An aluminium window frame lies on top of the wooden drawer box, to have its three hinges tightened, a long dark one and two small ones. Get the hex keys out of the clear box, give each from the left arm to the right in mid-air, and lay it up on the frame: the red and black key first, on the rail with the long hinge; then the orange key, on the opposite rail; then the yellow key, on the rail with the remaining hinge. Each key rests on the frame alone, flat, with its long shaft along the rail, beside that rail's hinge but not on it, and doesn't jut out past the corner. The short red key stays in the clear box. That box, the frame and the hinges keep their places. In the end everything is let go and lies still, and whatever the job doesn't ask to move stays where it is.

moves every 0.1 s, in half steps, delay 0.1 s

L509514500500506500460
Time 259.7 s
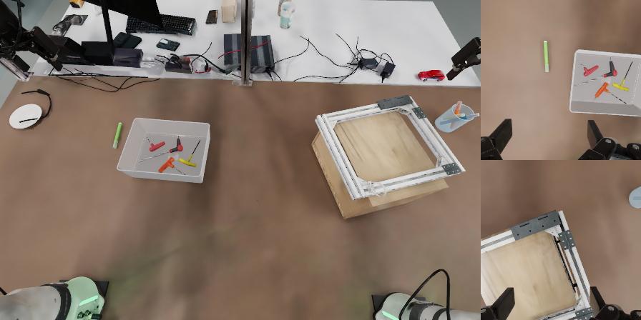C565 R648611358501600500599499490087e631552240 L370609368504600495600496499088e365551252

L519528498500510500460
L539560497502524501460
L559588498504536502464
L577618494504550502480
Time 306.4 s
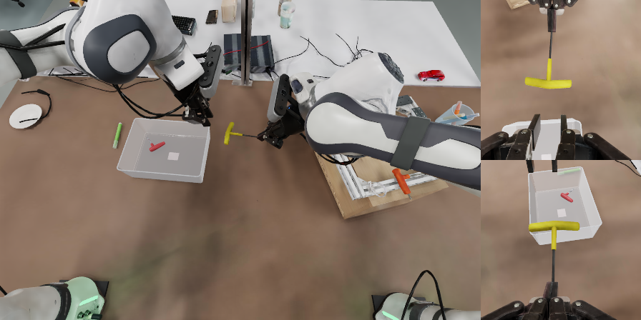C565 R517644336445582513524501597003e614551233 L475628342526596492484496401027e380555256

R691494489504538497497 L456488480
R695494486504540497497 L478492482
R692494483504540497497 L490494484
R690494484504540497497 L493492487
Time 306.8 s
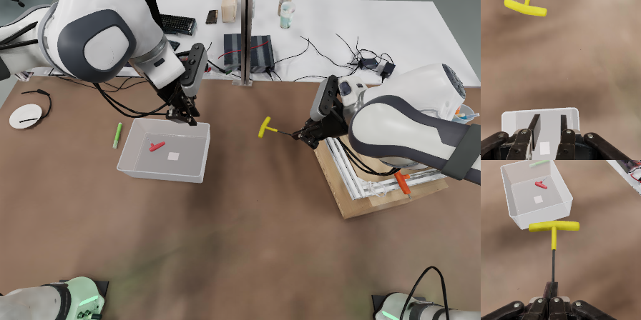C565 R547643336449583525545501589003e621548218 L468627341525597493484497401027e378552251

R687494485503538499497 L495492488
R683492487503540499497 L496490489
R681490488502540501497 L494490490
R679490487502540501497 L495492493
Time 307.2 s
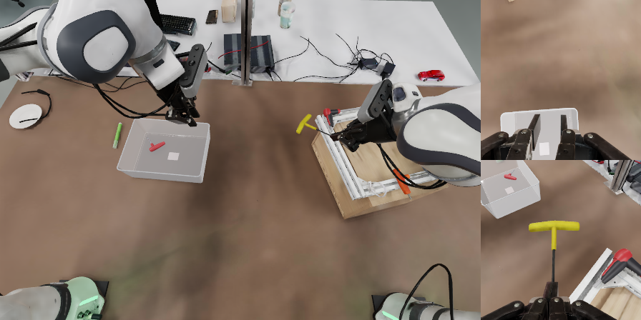C565 R572643335455583533560500580003e625547206 L468627340525596493483497401027e378552250

R678490489502542501497 L496496496
R678490489500542500497
R678490489500542500497
R680492490501542498497
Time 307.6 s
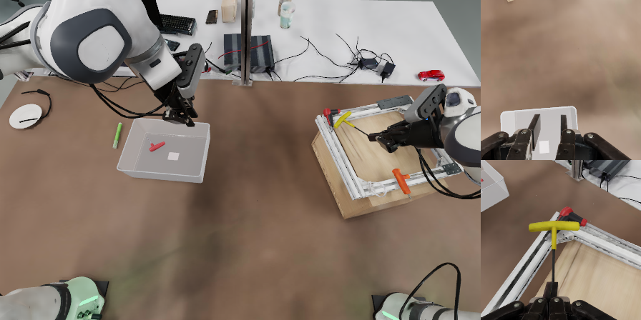C565 R603642335462582543576501564003e627548196 L467626339525597493483497402027e377551249

R680494490499542497497
R680496490499542497497 L504502502
R682500491499542497497 L504500502
R681504493499542497497 L504500502
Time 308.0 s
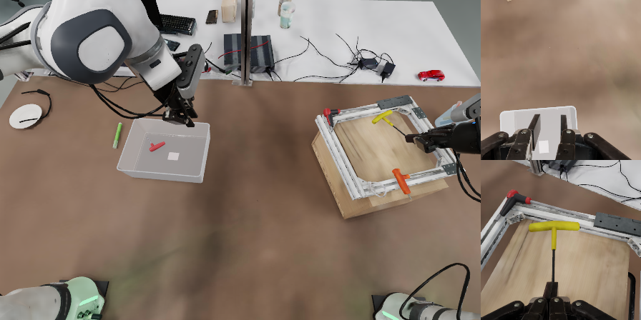C565 R627642334470581550587502550003e627549192 L467626339525597493483497402027e377551249

R676514493499540497497 L504500502
R670522496497540496497 L504500502
R637540500498530495497 L504500502
R609556506496524496497 L504500502
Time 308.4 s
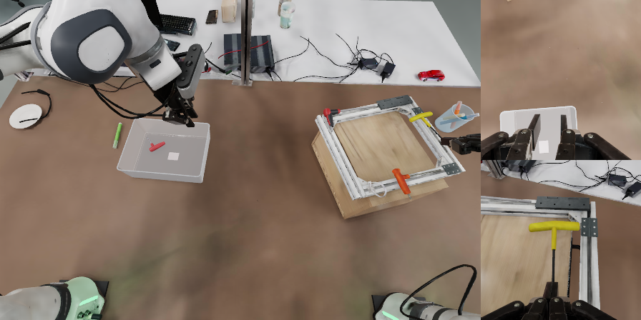C565 R652643331480580556595502531003e627549192 L467626339525597493483497402027e377551249

R568560512496512496497 L504500502
R539556515496506496497
R520546519498502495497
R511536519
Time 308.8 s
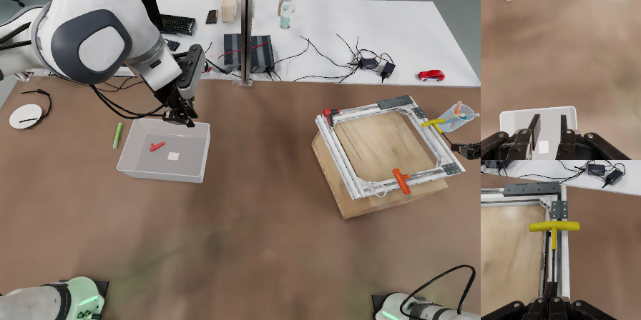C565 R662650330485581556597502523003e629548196 L467626339525597493483497402027e377551248

R509524518
R510516516
R510510516
R511508514
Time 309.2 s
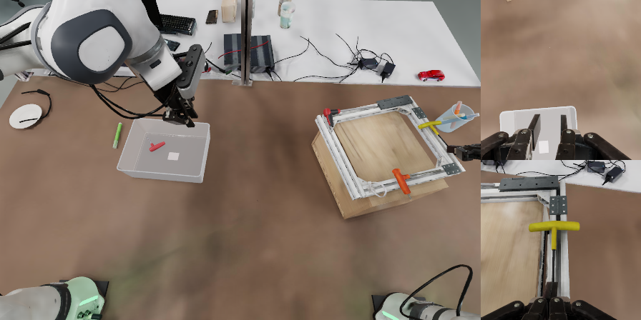C565 R662652330485581556597502523003e630548199 L467626339525597493483497402027e377551248

R510508516
R510508516
R509508513
R507506513
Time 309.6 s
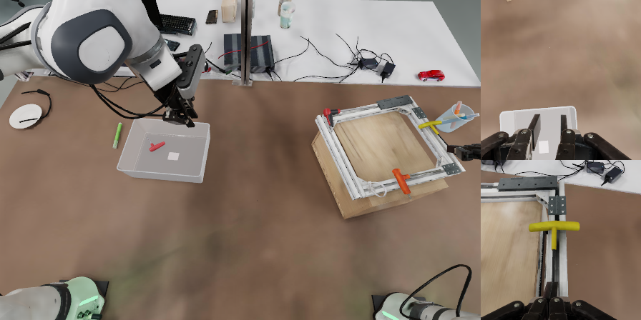C565 R663653331486581557597501523003e630547199 L467626339525597493483497402027e377551249

R505502512
R504500509
R503498504
hold
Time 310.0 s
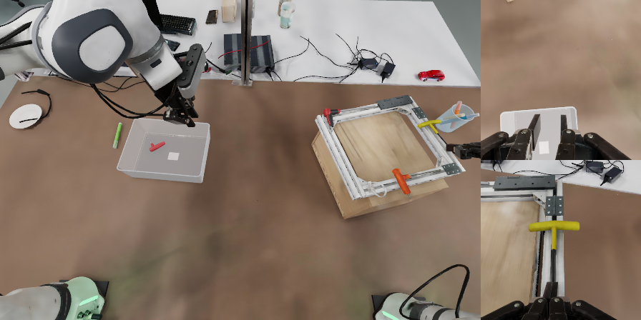C565 R663654332487582556597500523003e631547201 L468626339525597493483497402027e377551249

hold
hold
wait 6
R497500496499500502527
R497500496499500502527
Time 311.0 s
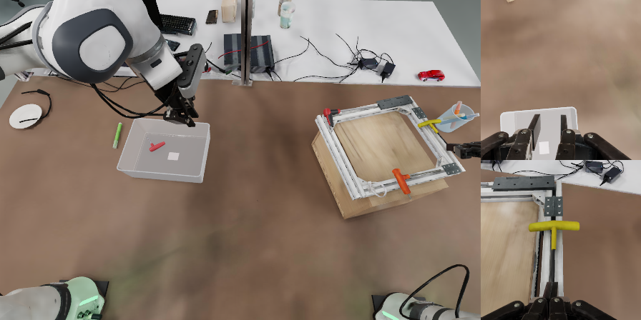C565 R664654333487582556597500523003e631547202 L468626339525597493483497402027e377552249

R497500496499500502526
R497500496499500502515
hold
hold
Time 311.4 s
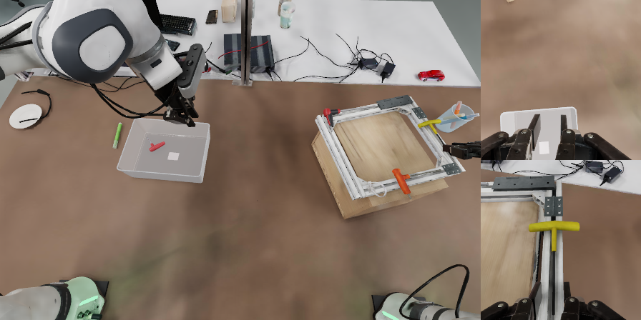C565 R663654333487582556597500523030e631547202 L468626339525597493483497402027e377552249

R499484497
R499468497
R501432494
R502398492
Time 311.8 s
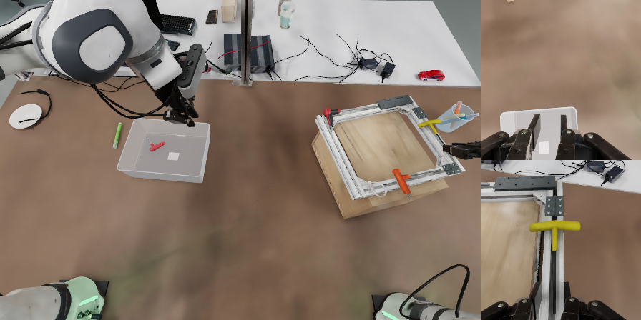C565 R664653332486582556597501523030e631547200 L468626339525597493483497402027e377552249

R501376480
R503366468
R502390465
R501416467
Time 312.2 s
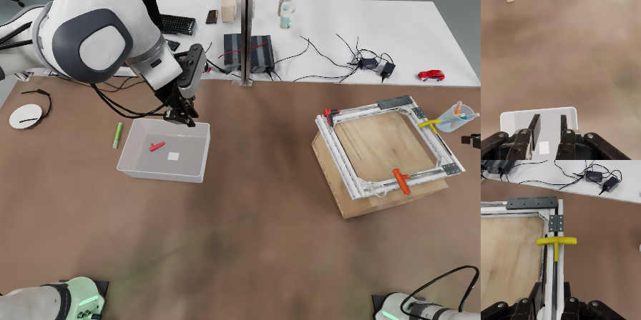C565 R664637331484581556597502524030e627549192 L468626339525597493483497402027e377552249

R499454479
R499482488496502496500
R499496497496502496500
R500502500496502496500
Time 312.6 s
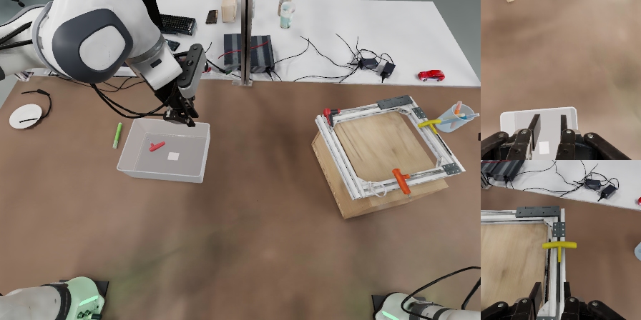C565 R664628328484580557597502524030e624551185 L468626339525597493483497402027e377552249

R502502501496504496500
R503502499496504496500
hold
hold
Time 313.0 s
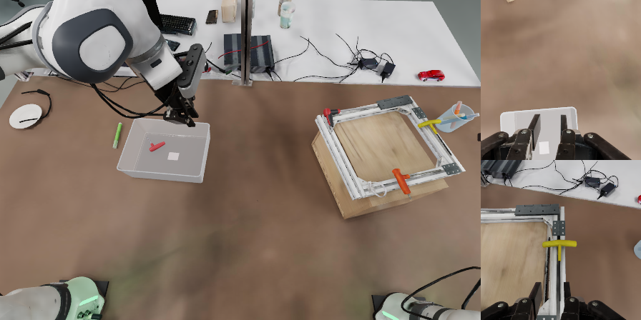C565 R664629327485581556597501524030e624551185 L468626339525597493483497402027e377552249

hold
hold
hold
hold
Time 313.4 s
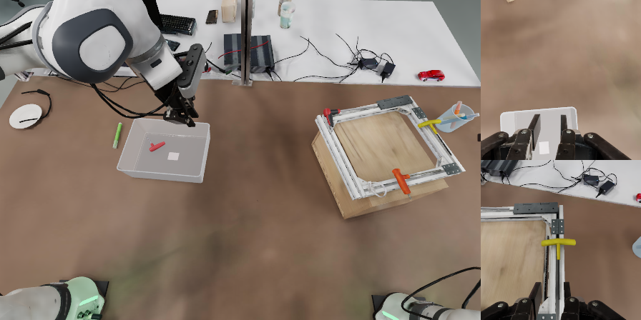C565 R665629327486582556597501523030e623551186 L468626339525597493483497402027e377552249

hold
hold
hold
hold
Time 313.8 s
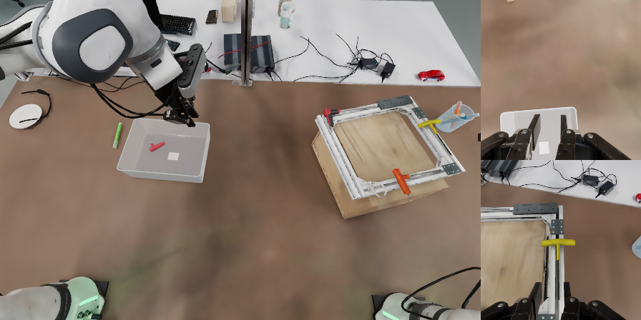C565 R665629327486582556597501523030e623551186 L468626339525597493483497402027e377552249

hold
hold
hold
hold
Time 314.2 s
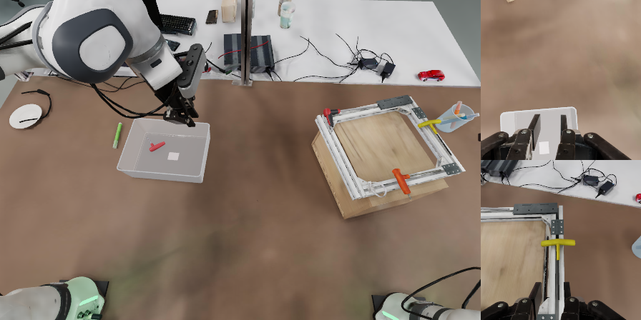C565 R665629327486582556597501523030e623551186 L468626339525597493483497402027e377552249

hold
hold
hold
